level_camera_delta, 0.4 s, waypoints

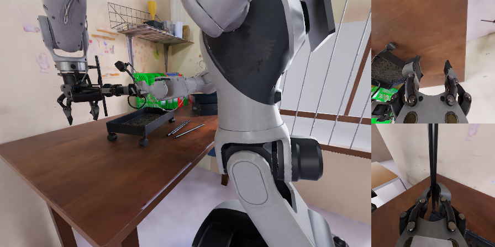R -365 76 703, -99 0 -15, -15 0 99, 11. L -335 146 485, 0 100 0, -79 0 -62, 56. Camera 317, 0 31 95, 100 0 0

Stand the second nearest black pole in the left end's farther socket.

R511513499500500500489 L500500500500500500501
